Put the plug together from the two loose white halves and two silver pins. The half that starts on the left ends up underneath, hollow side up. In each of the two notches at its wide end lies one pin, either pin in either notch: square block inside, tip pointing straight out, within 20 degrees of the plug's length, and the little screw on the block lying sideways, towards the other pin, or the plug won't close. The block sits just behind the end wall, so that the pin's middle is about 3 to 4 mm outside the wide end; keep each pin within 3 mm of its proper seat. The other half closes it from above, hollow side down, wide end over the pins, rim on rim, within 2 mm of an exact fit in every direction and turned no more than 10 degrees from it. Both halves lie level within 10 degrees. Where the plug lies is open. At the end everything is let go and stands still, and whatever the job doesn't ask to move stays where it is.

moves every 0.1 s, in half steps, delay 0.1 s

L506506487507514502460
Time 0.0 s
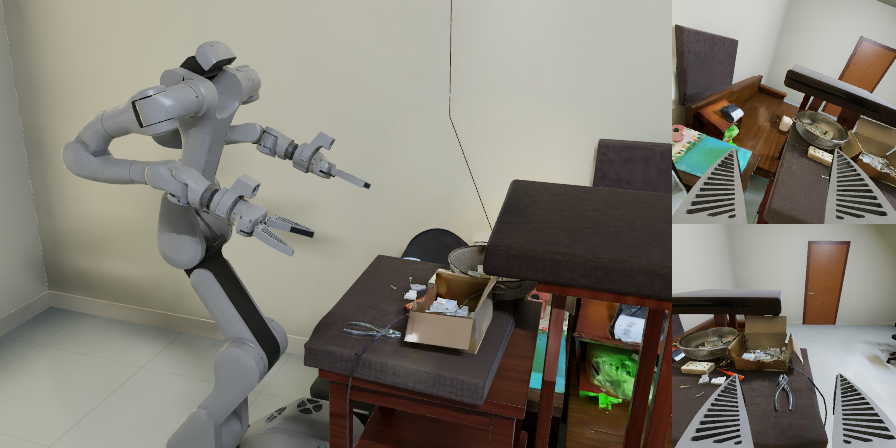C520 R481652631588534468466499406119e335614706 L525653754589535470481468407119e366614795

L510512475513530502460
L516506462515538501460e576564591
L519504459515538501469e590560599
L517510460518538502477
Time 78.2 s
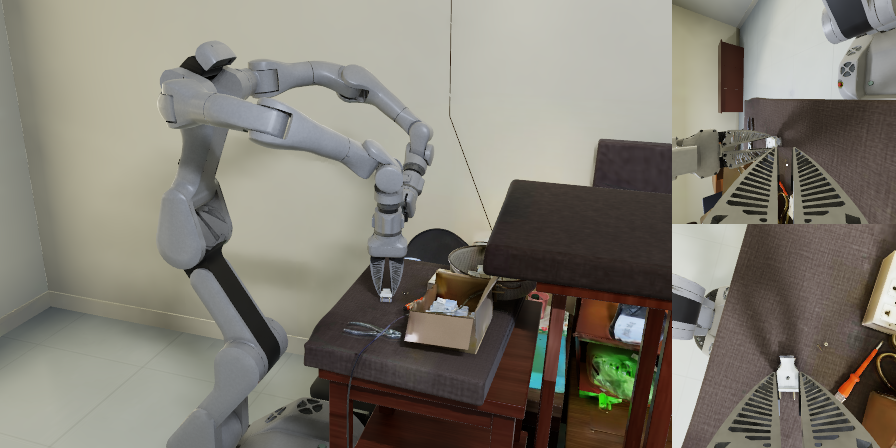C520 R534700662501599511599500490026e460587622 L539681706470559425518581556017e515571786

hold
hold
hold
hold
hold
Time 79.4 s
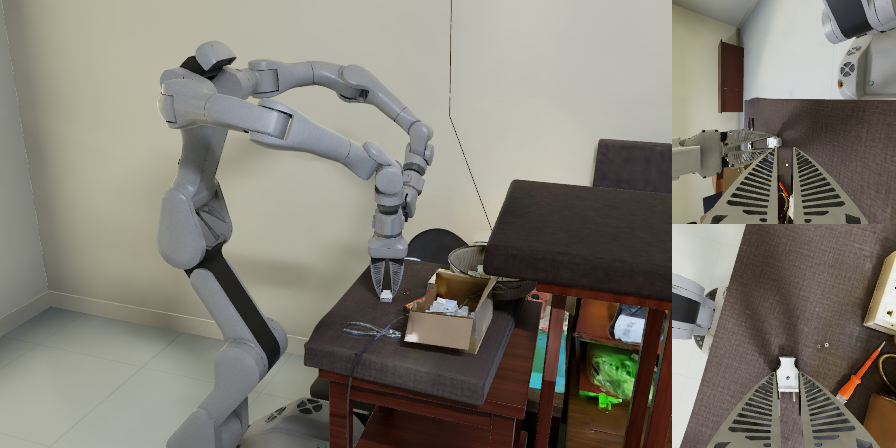C520 R534701662501599510599500490026e461587623 L539681706470559425518581556017e515571786

R499502503
hold
hold
R500500500
hold
hold
hold
hold
hold
R500498500
R499498503
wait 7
R501500497
hold
hold
hold
hold
hold
R501500497500500500514
R501500497500500500513
R500500500500500500508
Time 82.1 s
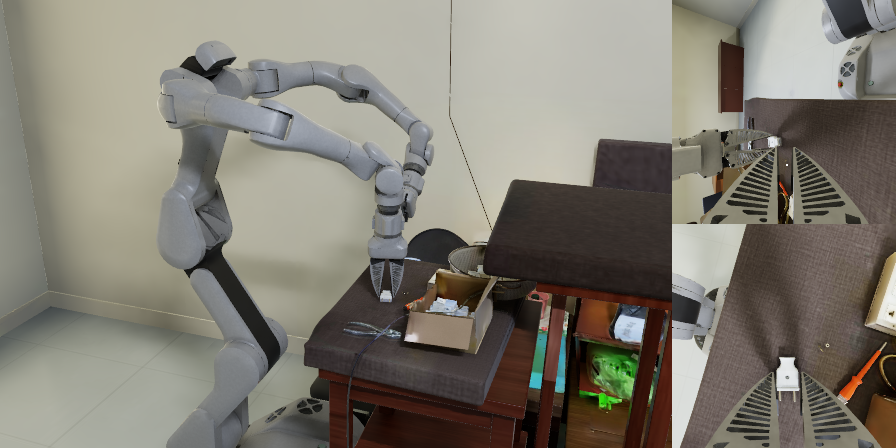C520 R534701662501599511599500490034e461587623 L539681706470559425518581556017e515571786

hold
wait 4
R500478500
R500454500
R486442469
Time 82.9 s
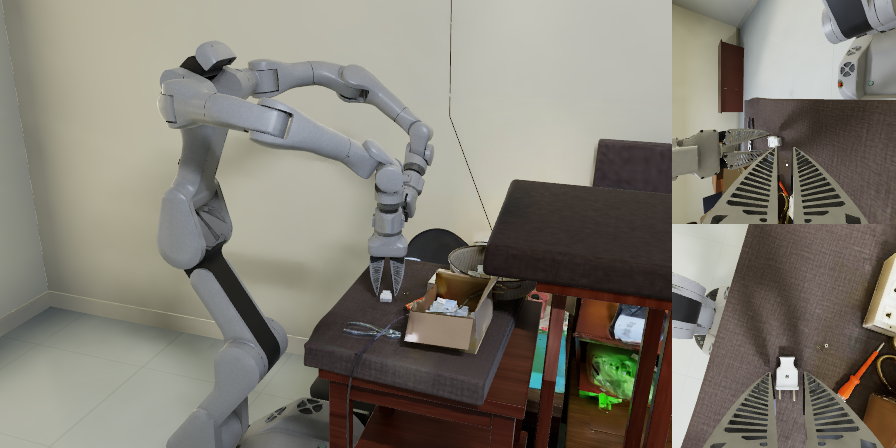C520 R534699662501599511600500491038e460586622 L539681706470559425518581556017e515571786

R476440441
R472450425
R476460428
R477468436
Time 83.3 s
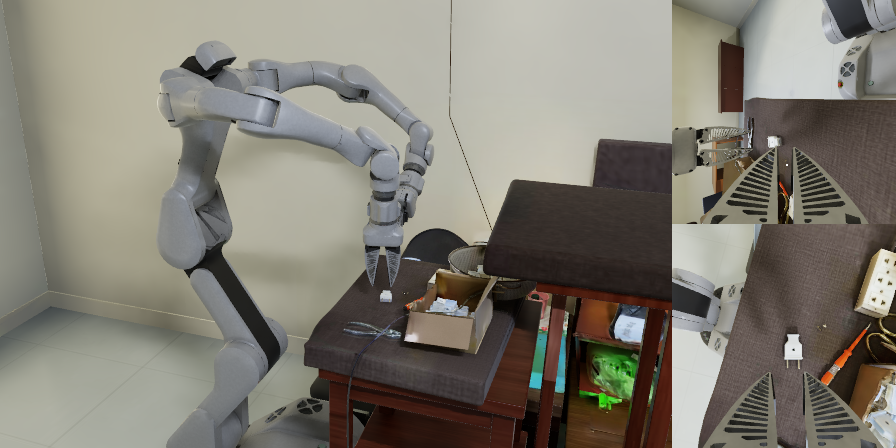C520 R530689654501599511600501490038e455579616 L539681706470559425518581556017e515571786

R483478455
R486482462
R485484465
R486486467
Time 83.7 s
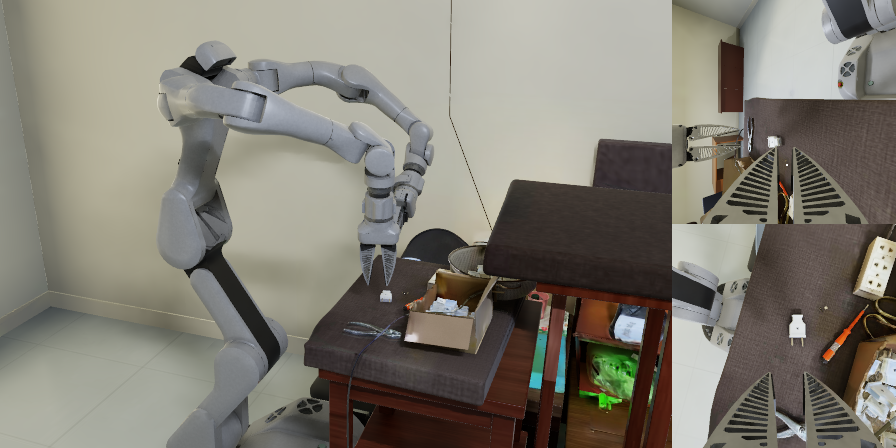C520 R527684644501599511599500490038e449576610 L539681706470559425518581556017e515571786

R488488473
R489492476
R492494479
R492496484
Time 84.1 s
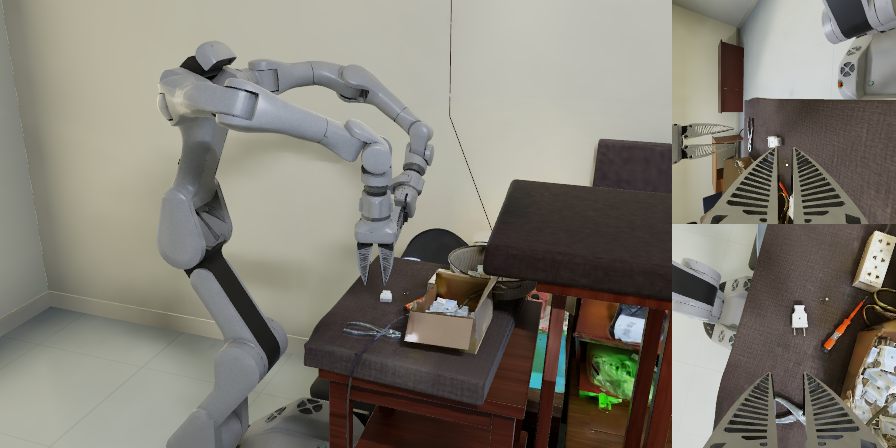C520 R525681640501599511599500490038e446574607 L539681706470559425518581556017e515571786

R493496486
R493496486e495482498
R493496486e495480498
R500490489
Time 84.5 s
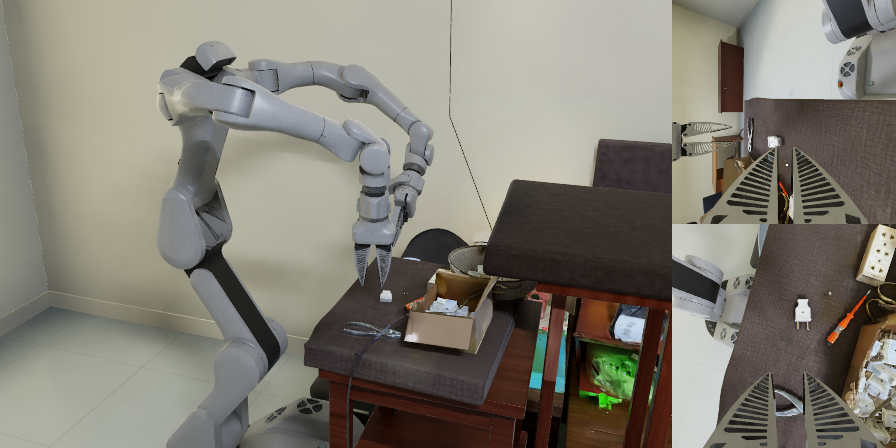C520 R523681637500599511599501490038e444573607 L539681706470559425518581556017e515571786

R500494494
R497500497
R497502499
R496504499
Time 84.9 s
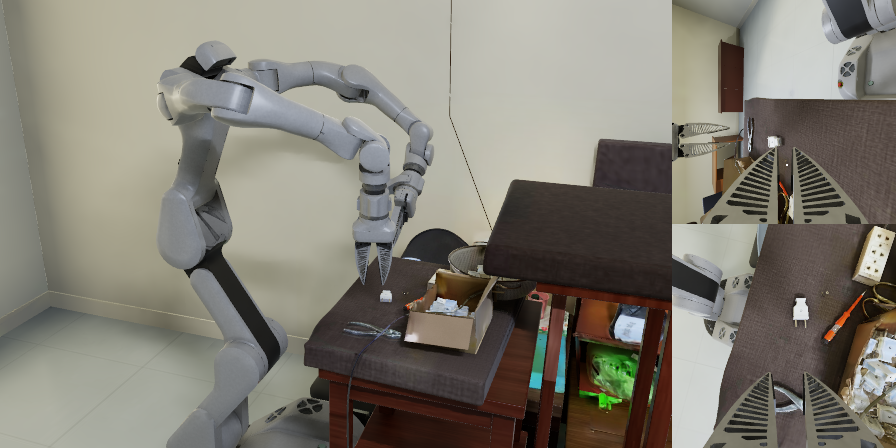C520 R524680636501599510600500490038e444571606 L539681706470559425518581556017e515571786

R496504499
hold
hold
hold
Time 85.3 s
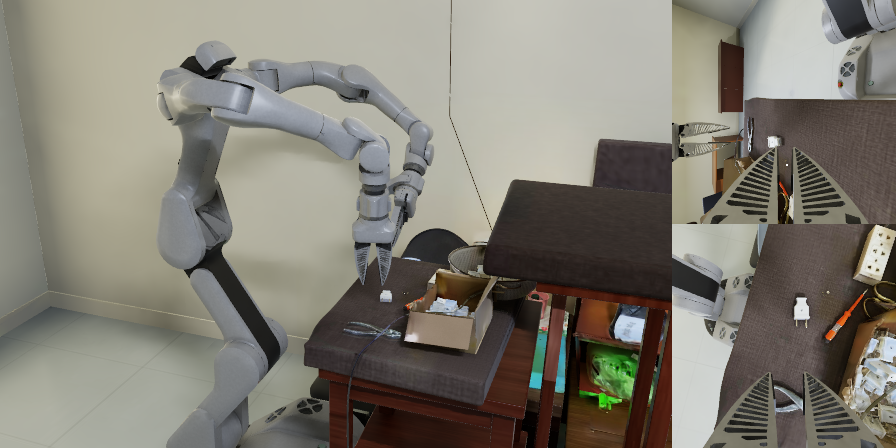C520 R523680636501599510600500490038e444571606 L539681706470559425518581556017e515571786

hold
hold
hold
hold
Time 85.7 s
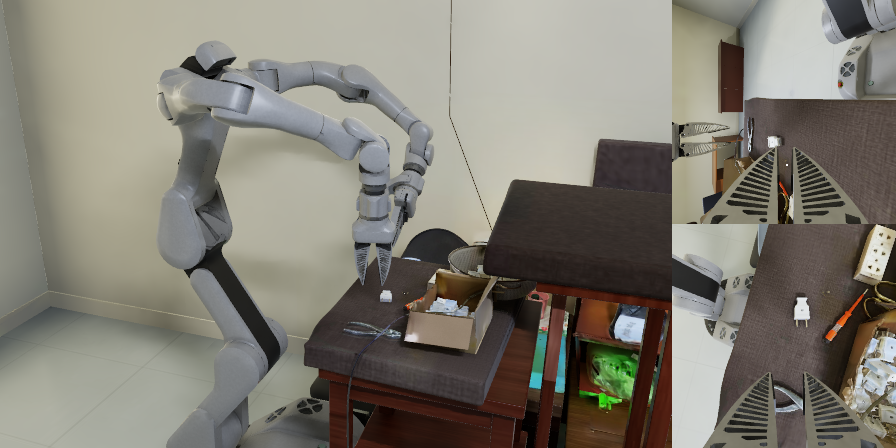C520 R523680636501599511600500490038e444571606 L539681706470559425518581556017e515571786

hold
hold
hold
hold
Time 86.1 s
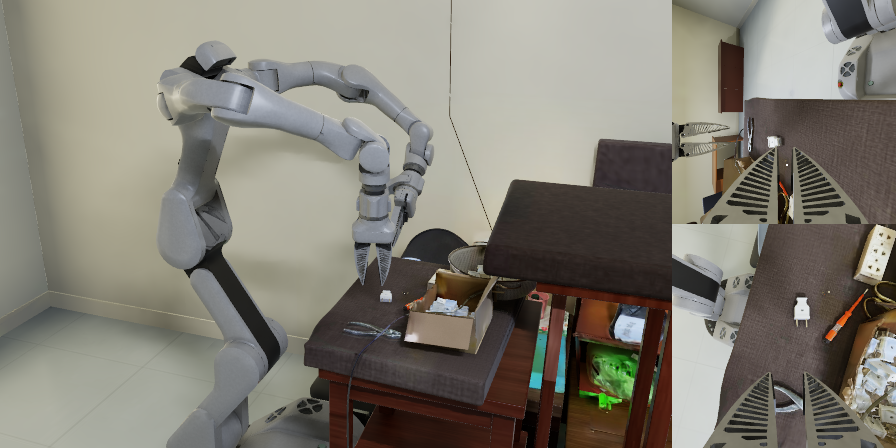C520 R523680636501599511600500490038e444571606 L539681706470559425518581556017e515571786

done
